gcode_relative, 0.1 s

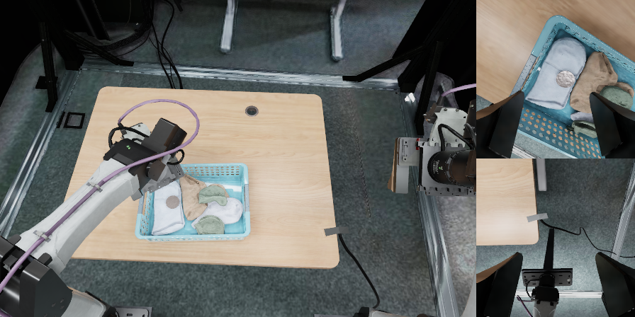R 276 -355 306, 47 -1 -88, -1 -100 1, 87. L 326 212 144, 40 31 -86, 55 -83 -4, 80. Camera 18 -3 871, 47 1 -88, 4 -100 1

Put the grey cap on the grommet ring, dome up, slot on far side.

T2 G91 G1 X-0.8 Y-3.2 Z-5.2 A0.0 B-0.7 C0.5 S79.8
